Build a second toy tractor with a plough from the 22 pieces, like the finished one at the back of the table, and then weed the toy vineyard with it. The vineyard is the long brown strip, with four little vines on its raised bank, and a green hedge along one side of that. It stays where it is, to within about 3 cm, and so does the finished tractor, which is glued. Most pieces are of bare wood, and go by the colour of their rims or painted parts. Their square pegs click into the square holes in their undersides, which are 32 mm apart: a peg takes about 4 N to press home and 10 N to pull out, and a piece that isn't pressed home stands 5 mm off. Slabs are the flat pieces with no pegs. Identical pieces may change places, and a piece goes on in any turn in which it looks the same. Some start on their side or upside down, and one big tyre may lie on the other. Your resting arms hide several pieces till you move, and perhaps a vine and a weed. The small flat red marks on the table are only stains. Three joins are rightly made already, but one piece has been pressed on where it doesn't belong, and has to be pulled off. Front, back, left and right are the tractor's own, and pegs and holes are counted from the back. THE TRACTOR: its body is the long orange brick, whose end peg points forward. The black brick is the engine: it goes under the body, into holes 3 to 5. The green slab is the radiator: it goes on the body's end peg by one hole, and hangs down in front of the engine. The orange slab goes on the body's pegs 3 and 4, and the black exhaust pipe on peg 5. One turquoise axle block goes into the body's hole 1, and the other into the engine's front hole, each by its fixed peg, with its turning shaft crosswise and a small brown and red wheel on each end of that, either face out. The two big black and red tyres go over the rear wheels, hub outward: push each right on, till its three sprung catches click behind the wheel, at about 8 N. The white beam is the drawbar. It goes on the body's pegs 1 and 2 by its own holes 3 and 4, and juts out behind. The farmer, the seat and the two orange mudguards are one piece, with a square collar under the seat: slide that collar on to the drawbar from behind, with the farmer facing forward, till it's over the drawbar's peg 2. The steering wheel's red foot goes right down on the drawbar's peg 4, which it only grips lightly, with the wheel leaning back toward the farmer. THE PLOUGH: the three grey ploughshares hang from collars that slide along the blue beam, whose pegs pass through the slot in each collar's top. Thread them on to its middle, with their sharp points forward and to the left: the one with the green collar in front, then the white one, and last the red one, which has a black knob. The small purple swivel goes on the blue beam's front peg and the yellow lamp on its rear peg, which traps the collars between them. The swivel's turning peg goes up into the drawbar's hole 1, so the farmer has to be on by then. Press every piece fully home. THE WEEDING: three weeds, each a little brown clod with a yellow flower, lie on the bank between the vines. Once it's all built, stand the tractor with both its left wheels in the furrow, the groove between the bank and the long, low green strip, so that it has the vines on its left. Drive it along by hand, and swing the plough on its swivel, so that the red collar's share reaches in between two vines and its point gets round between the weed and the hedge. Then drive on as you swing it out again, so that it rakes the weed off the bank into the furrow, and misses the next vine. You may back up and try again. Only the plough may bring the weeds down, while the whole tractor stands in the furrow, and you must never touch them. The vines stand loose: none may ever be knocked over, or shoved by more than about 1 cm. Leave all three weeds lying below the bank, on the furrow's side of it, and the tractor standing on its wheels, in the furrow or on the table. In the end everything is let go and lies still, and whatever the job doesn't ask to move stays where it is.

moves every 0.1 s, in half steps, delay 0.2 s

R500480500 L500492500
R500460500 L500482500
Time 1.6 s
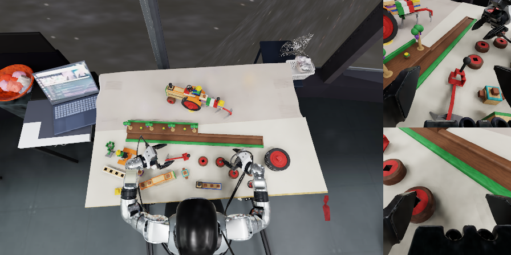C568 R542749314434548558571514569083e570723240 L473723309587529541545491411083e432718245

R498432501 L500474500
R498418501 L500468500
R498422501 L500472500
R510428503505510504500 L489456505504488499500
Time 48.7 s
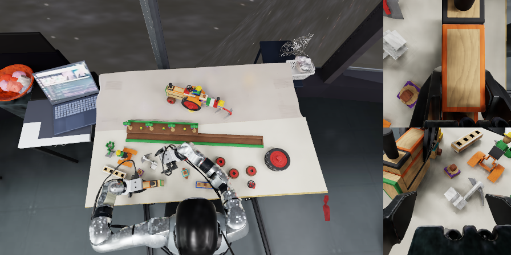C568 R454732296419552473460485591083e527710277 L442745274560579513514506401031e420688226

L499514496490498507490
L498508497494500505490
L498506497
L498506497
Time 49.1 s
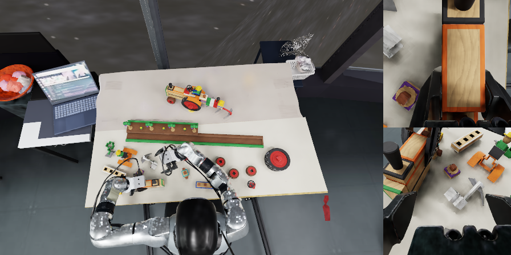C568 R454732296419552473460485591083e527710277 L442747275556583508514500401031e420686230

L498504497
L496504495
L498504497
L498502497
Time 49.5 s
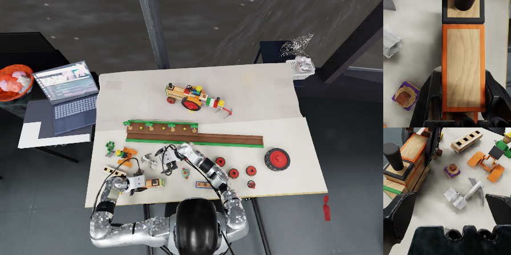C568 R454732296419552473460485591083e527710277 L442747275555583507514499401031e420686230

hold
hold
hold
hold
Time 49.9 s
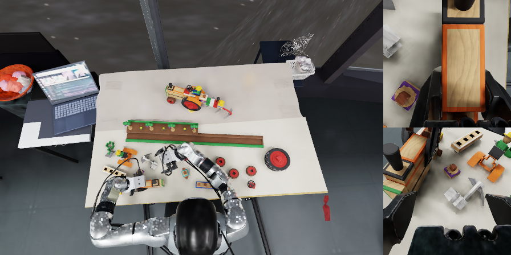C568 R454732296419552473460485591083e527710277 L442747274555583507514499401031e420686230

L500506500500498500490
L502512499503500500490
L502512496500498500490
L500512493
L500510490494498499490
L501512487494498499490
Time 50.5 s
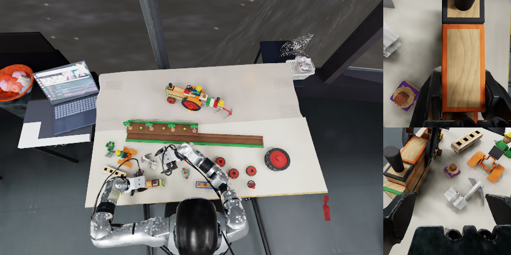C568 R454732296419552473460485591083e527710277 L442748274555583508514500401031e420687229

L499514486494496499490
L499514486494496499490
L501512487494496499490
L501512487494496499490
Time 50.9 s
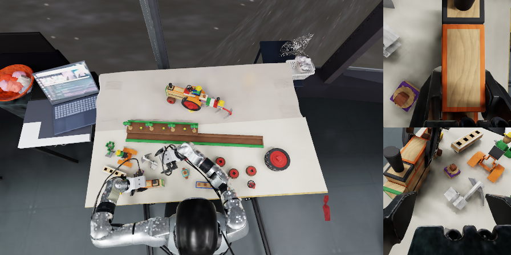C568 R454732296419552473460485591083e527710277 L442748274555583508514500401031e420687230

L502512489494496499490
L502512489
L503506493497498500490
L503502498500500500490
L504498502
L504496505502502499490
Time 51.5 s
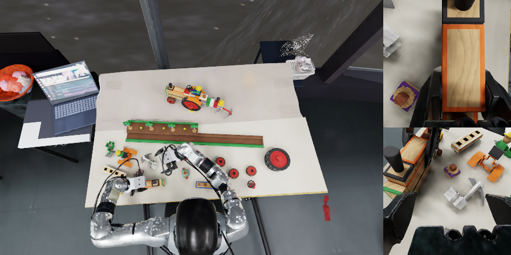C568 R454732296419552473460485591083e527710277 L442748274555583508514500401031e420687229

hold
hold
hold
hold
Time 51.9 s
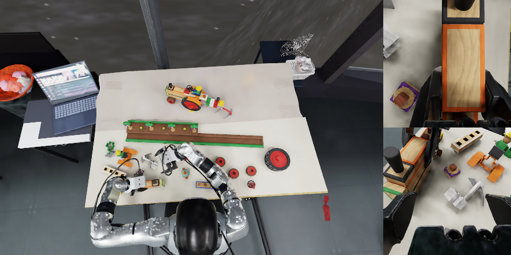C568 R454732296419552473460485591083e527710277 L442748274555583508514500401031e420687230

R498500501 L500482500
L500464500
R523514515516500501500 L505454514502496496490
R547524528530500503500 L516446535510494493490
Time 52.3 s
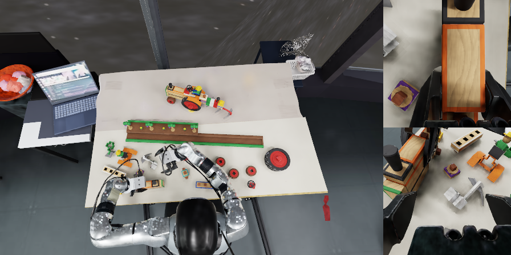C568 R454733296419552473460486591083e527710277 L441748273555584506514498401031e420686229

R542522521530500503500 L513458535510494493490
R548506515532498506500 L522466531505490489490
R558496512536498509500 L533462538504486482490
R549494509529498506500 L531468532504490485490
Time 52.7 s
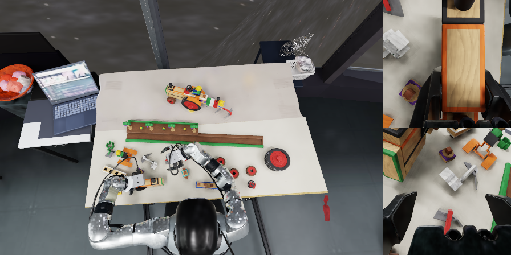C568 R461736300418554481462473588083e534713276 L443742275556582508517498402031e421683229

R546482499530498508500 L538468532501486482490
R555474494533498508500 L551470532498484477490
R552476494529500509500 L548470532499486478490
R548472485531498509500 L557474528494486477490
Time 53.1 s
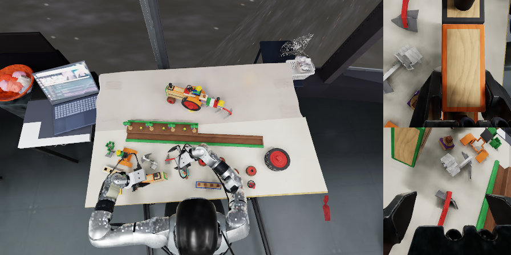C568 R472736302417555491462457582083e544716273 L448737280563577513524497403031e421681232

R558472480536502509500 L566476526488484477490
R550476484530502508500 L558478522492488479490
R543480484534502510500 L557486518490488480490
R549490489537506510500 L563490516488490484490
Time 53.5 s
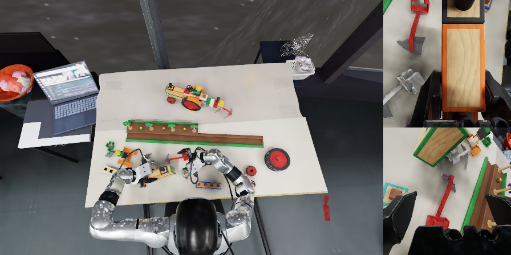C568 R483733300415553501464441573083e556718267 L458734284569571513530488405031e424674239

R540496493529506506500 L552488517495494489490
R529504496526504506500 L541490515500496493490e503502510
R528516502524504505500 L529498513500496497490e500508507
R536526501522504504500 L530500510500500500490
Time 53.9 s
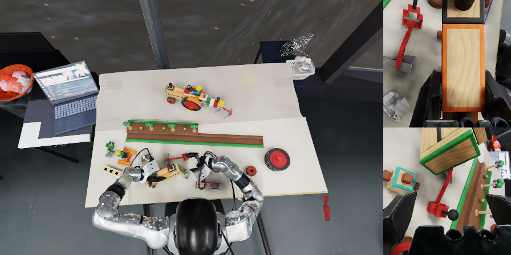C568 R490732298413548512469428561083e564719260 L467734285573567510533478408031e428670246

R530522503518504504500 L527496513501502502490
R525518504514504502500 L520496510
R518514504508504501500 L513502508e498510504
R512510503 L509506509e494514502
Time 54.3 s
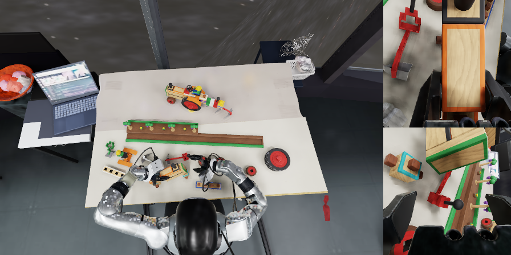C568 R494735297412544519472420552083e567720255 L471735286572568509533477408031e428671248

R511512502 L507506510
R511510502 L505502516508502501490
R511512502 L505506514507500500490
R511510502500502500500 L504506512507500500490
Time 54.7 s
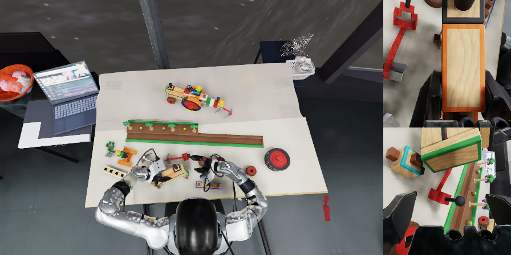C568 R495736298412542521472418550083e567720254 L472738285573568508533475409031e428673249

R510510500 L503500510506500498490e496510498
R508508501 L501494512506500498490e494508495
R508506501 L501492512
R508506501 L499490513
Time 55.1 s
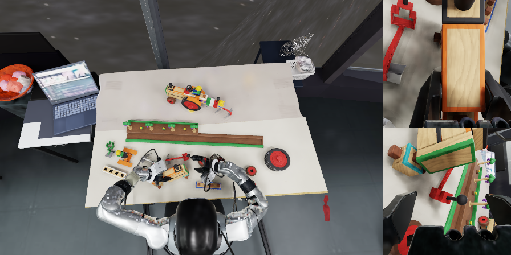C568 R496737298412542521472417549083e568720254 L473740285572569507533475409031e429674251

R508506501 L500492510
R506504501 L500492507
R503504500 L499494506
L501496504
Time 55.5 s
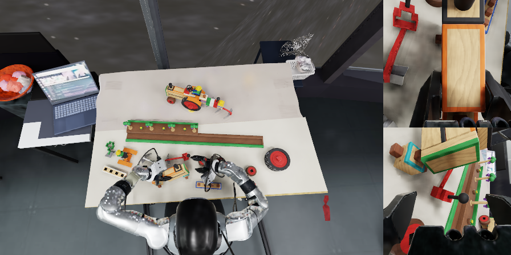C568 R497737298412542522473418549083e568720253 L473740286573568508532476408031e428674250

L501496504
L500498503
L501498502
hold
